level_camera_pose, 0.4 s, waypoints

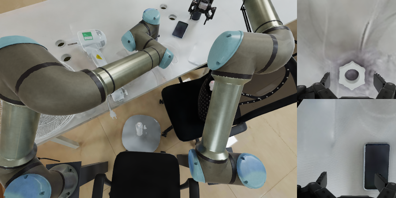R 335 646 777, 0 100 0, -91 0 41, 87. L 31 739 531, 0 100 0, -13 0 99, 81. Camera 767, 4 93 36, 100 -4 0
R584662444500600500409500541087 L508685383500600500487500599081

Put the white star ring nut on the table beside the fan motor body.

R584662444500600500409500541088 L508665383500600500487500599080
